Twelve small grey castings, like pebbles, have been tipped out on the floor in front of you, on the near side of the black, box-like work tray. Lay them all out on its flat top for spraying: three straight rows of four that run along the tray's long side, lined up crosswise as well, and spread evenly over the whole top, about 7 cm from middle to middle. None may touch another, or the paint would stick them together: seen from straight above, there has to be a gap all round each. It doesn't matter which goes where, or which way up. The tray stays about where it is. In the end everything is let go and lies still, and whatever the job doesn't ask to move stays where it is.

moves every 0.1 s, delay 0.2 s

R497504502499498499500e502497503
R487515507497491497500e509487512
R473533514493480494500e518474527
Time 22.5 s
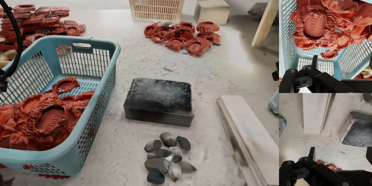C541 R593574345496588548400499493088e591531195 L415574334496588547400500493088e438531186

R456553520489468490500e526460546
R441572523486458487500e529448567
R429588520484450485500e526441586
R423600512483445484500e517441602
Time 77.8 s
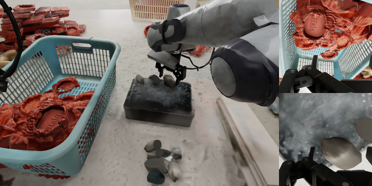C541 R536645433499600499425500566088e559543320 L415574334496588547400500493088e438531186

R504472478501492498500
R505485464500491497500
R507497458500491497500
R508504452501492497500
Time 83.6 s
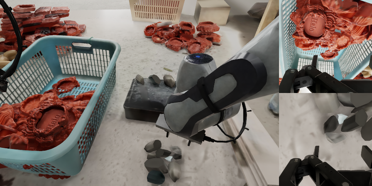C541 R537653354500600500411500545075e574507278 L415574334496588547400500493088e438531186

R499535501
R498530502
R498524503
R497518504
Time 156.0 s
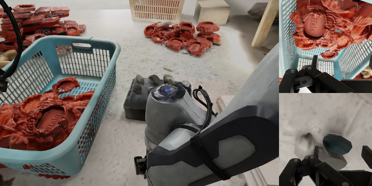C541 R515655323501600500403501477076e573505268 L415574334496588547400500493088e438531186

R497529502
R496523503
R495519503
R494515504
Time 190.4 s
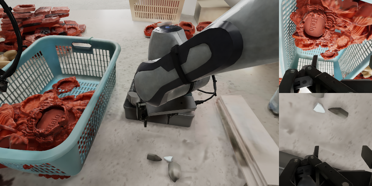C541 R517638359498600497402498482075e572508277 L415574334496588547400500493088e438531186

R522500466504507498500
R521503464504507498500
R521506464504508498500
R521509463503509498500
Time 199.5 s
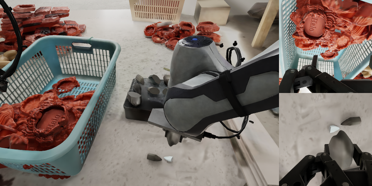C541 R529636347500600502410499543044e583504264 L415574334496588547400500493088e438531186

R484500542498518501490
R483501545497519501490
R483502543497518501490
R482504546497520502490
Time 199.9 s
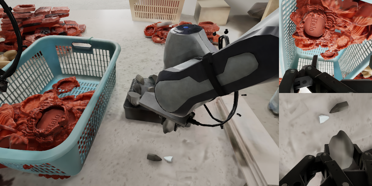C541 R527633357501600503419499558044e579505270 L415574334496588547400500493088e438531186

R481506549497521502490
R482507545497519502490
R481509547497513502490
R481510549497508503490
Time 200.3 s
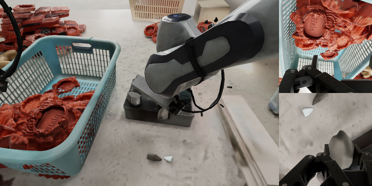C541 R524632369502600503431500573044e574507277 L415574334496588547400500493088e438531186

R480511551497504503490
R480513553497502503490
R480515553497501503490
R482516545497500503490
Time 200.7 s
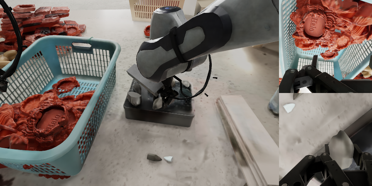C541 R520632382502600502438500578044e568511286 L415574334496588547400500493088e438531186

R484523537497499503490
R486528529497498503490
R487529523497498503490
R489524516497498503490
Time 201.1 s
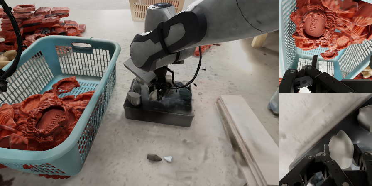C541 R517634394503600502439500580044e564517295 L415574334496588547400500493088e438531186

R490523512498498503490
R491521508498498503490
R491520506498498504490
R491520506499498504490
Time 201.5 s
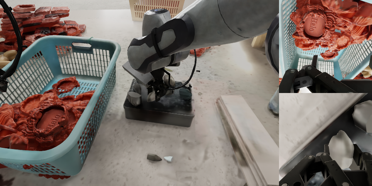C541 R516639398503600501439501580044e561521300 L415574334496588547400500493088e438531186

R491518506499498504490
R492518506500498504490
R491519506500498504490
R491519506500498504490
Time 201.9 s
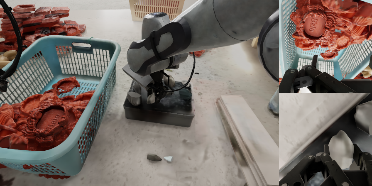C541 R516642398504600500439502579044e560522301 L415574334496588547400500493088e438531186

R492517506500498504490
R492515505500498504490
R492512505500498504490
R492510505500498504490
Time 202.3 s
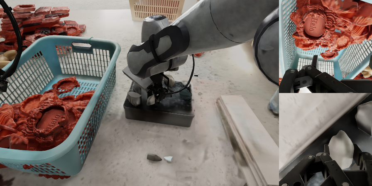C541 R516644398504600500439502579044e559523302 L415574334496588547400500493088e438531186

R492510505500498504490
R492510505500498504490
R493509504499499503490
R496507504
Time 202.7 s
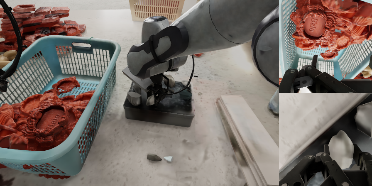C541 R515645398502600500439501579044e559524302 L415574334496588547400500493088e438531186

R497504503
R497501501
R498499499
R499498498
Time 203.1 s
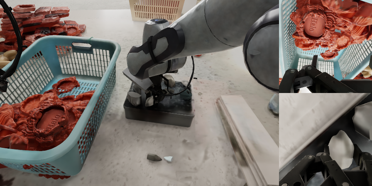C541 R514648399500600499438501579044e558525304 L415574334496588547400500493088e438531186

R500498498
R502498498
R502498498
R502498498
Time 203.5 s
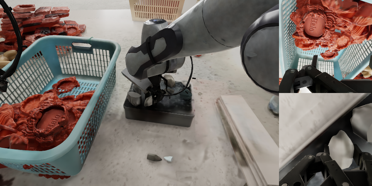C541 R514648400500600500438500578044e557526304 L415574334496588547400500493088e438531186

R501498498
R501498498
R501498498
R501498498500500500521
R501498498500500500521
R501498498500500500521
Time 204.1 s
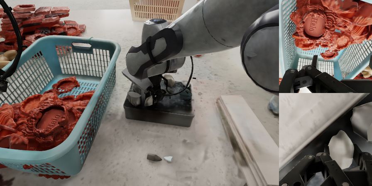C541 R514648400500600500438500579044e558526304 L415574334496588547400500493088e438531186

R501499497500500500514
R501500497
R501500497
R501501497
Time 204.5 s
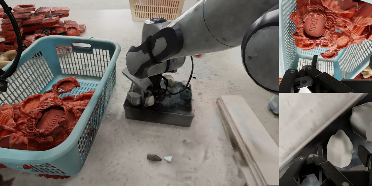C541 R514647400500600500438500579064e558525304 L415574334496588547400500493088e438531186

R501501497
R500500498
hold
hold
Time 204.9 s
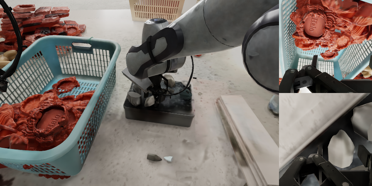C541 R514647399500600500438500579064e558525303 L415574334496588547400500493088e438531186

hold
R499492500
R500484500
R500471500
R500461500
R500464498500492500500
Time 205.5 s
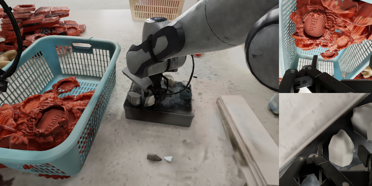C541 R514645399500600500438500579064e558524302 L415574334496588547400500493088e438531186

R500471496500483499500
R501480495501476499500
R501487493501473499500
R502494487501471498500
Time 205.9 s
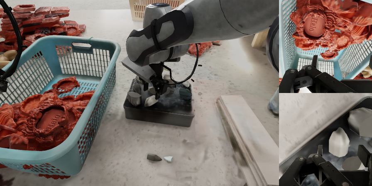C541 R513634398499600499432500573064e561520298 L415574334496588547400500493088e438531186

R504498481501471498500
R505501476501470498500
R506503474502470498500
R507504473503470498496
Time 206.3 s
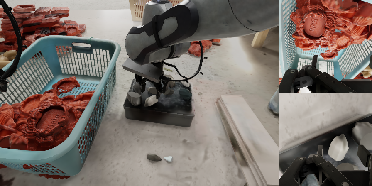C541 R512632393498600498415499552064e563518296 L415574334496588547400500493088e438531186

R507505472503470498500
R506505471504470499494
R506506470504470499500
R506506470504470499500
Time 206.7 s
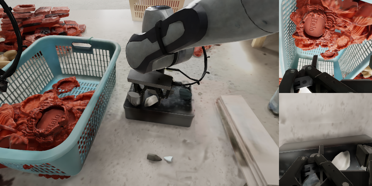C541 R513634383499600497403500525060e565515291 L415574334496588547400500493088e438531186

R506506469504470499500
R506505469504470499500
R506505470504470499500
R506505471504470499494
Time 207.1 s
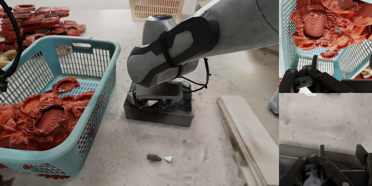C541 R513636372499600496400499496058e567511286 L415574334496588547400500493088e438531186

R505506472504470500494
R504508473504470500493
R504509474504470500500
R503510476504470500500
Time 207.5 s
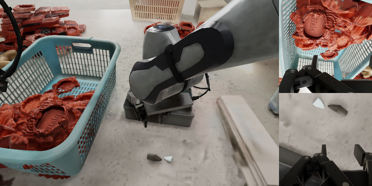C541 R513639361500600496405498468052e570509280 L415574334496588547400500493088e438531186

R502511478504470500500
R501511482505470500500
R501512486505470500500
R500512490504471500495
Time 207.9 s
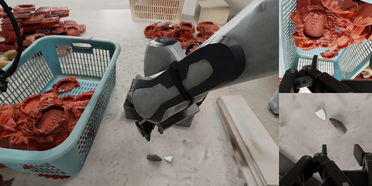C541 R514643351500600496419498442051e571508277 L415574334496588547400500493088e438531186

R500510493504474500495
R499508497504478500495
R498507500504479500500
R497506502504478500500
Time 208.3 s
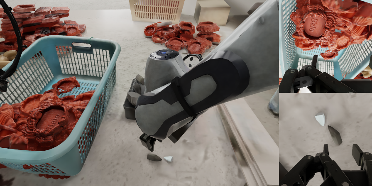C541 R515648345500600497436497423046e571507276 L415574334496588547400500493088e438531186

R497506504504479500500
R497506505503479500500
R497508505503478500500
R496508506503479500500
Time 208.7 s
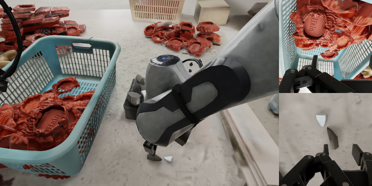C541 R515650343500600497452497412046e571507276 L415574334496588547400500493088e438531186

R496507507503485500500
R495506508503491500500
R495505510503494500500
R495505510503496500500
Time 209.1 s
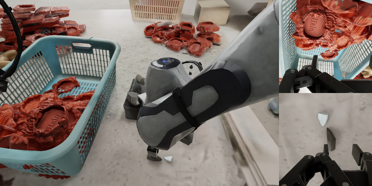C541 R516651342500600497467497406046e571507276 L415574334496588547400500493088e438531186

R496504511503496500500
R496504510503497500500
R496504509502498500500
R497504507
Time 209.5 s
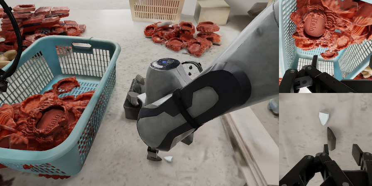C541 R515651342500600498470498405046e571508276 L415574334496588547400500493088e438531186

R498502506
R499500505
R499499504
R500498502
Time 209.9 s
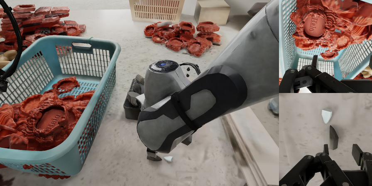C541 R515652344500600500471500404046e570508277 L415574334496588547400500493088e438531186

hold
hold
R501499498
R501499498
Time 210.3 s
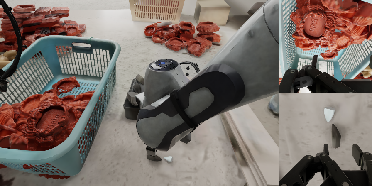C541 R514652345499600500471500404046e570508278 L415574334496588547400500493088e438531186

R501500498
R501500498
R501500498
R501499498
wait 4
R500507500
R500516500
R500525500
R500533501
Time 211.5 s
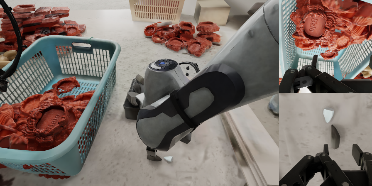C541 R515652344500600499471499404046e569509279 L415574334496588547400500493088e438531186

R499536502
R499536502
R499530503
R499525504
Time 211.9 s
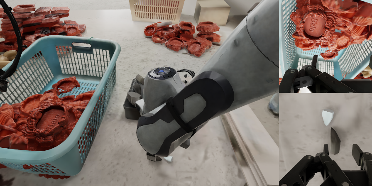C541 R515659344500600499472499404046e567510283 L415574334496588547400500493088e438531186

R499518505
R499513506
R499509507
R499507507
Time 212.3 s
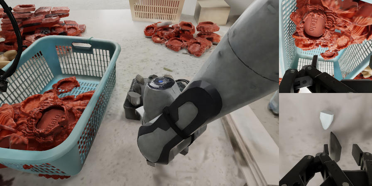C541 R515666343500600498472498404046e564513287 L415574334496588547400500493088e438531186

R499506507
R499506507
R500506507
R500506507
R500506505
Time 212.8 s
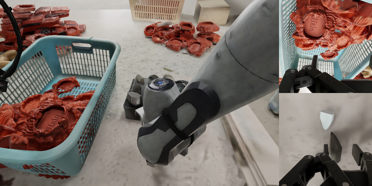C541 R515666343500600498472498404046e563514288 L415574334496588547400500493088e438531186

R499504503
R499502501501500500460
R498500500501500500460
R499499499500500500460
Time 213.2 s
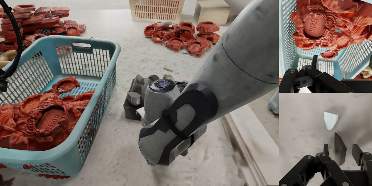C541 R515668345500600500471500404045e563514289 L415574334496588547400500493088e438531186

R499498499500500500472
R500498499500500500477
R501498499500500500477
R501498499500500500477
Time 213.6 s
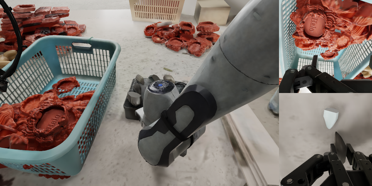C541 R514668345500600500471500404023e562515289 L415574334496588547400500493088e438531186

R501498499
R501498499
R501498499
R501498499
R501493499
R501487499
R501477499
R502468498
R503456499
R503447500
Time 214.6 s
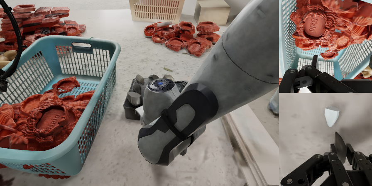C541 R514666345499600501471501404023e563514288 L415574334496588547400500493088e438531186

R504445504
R504445508
R504462506
R503478503
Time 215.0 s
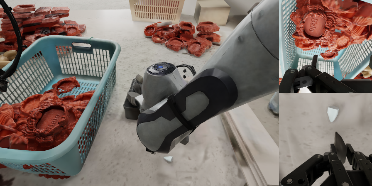C541 R514653347501600502471502404023e568509280 L415574334496588547400500493088e438531186

R502492499497499501490
R501500497497499501490
R501501497497499501490
R500501498497499501490
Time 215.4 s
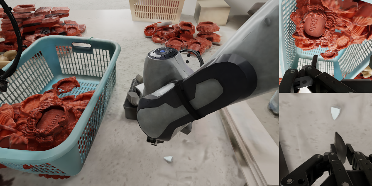C541 R515645349501600503470503405023e572507275 L415574334496588547400500493088e438531186

R500501498497499501490
hold
R498500500
R497500500
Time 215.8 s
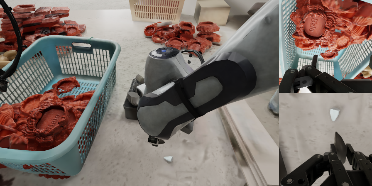C541 R516645348501600501471501404023e572507275 L415574334496588547400500493088e438531186

R496500500
R497500500
hold
hold
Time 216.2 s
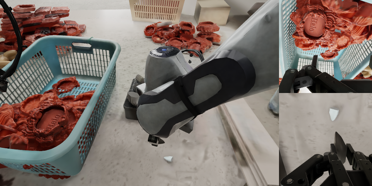C541 R515645348500600500471500404023e572507275 L415574334496588547400500493088e438531186

hold
hold
hold
hold
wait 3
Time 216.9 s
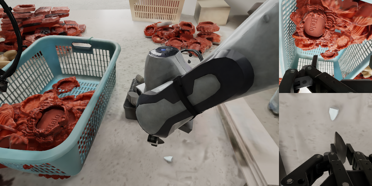C541 R515645348500600500471500404023e572507276 L415574334496588547400500493088e438531186

R504493510500507500490
R507486519500513500490
R511479531500518500490
R514476538500520500490
R513479533500517500490
R513483535500516500490
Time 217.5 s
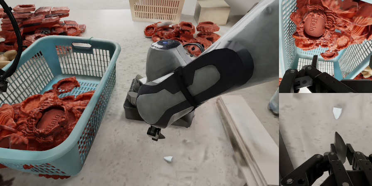C541 R516642353500600500461500408023e572507276 L415574334496588547400500493088e438531186

R513487537500516500490
R514489541500516499490
R515493546500516499490
R516497548500516499490
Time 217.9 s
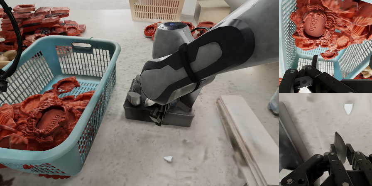C541 R520636364499600500447500415023e573508278 L415574334496588547400500493088e438531186

R516500550500516499490
R512502538499513499490
R512504538499514499490
R512505540499515499490
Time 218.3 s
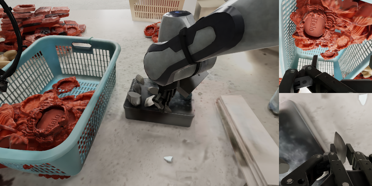C541 R525634377499600501436500423023e572510284 L415574334496588547400500493088e438531186

R512505539500515499490
R511512536500517499490
R510518530500517499490
R508521524500516499490
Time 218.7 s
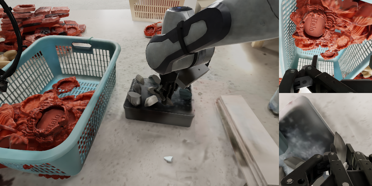C541 R528635388499600500426500432023e570513291 L415574334496588547400500493088e438531186

R505516517500512499490
R503515512501507500490
R502513509502504500490
R502512508502503500490
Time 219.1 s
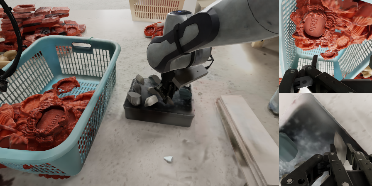C541 R530640394500600498418499443023e568517297 L415574334496588547400500493088e438531186

R502511507502503499490
R502510507502502499490
R502509507502502500490
R502510507503502500490
